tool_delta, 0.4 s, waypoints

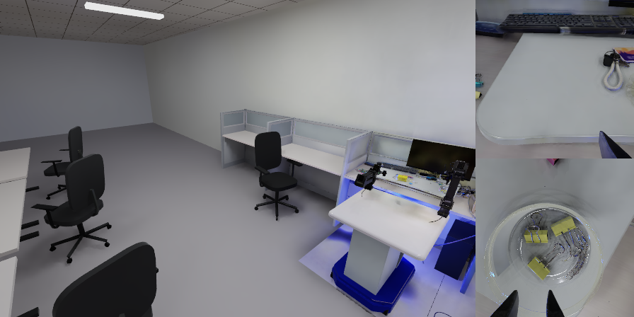R 2026 991 1953, 8 95 30, 91 5 -42, 21. L 1564 1013 2293, 70 24 67, 70 -9 -71, 88. Camera 1150, 0 35 94, 100 0 0

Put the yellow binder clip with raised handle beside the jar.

R518493575512504499499 L500500500
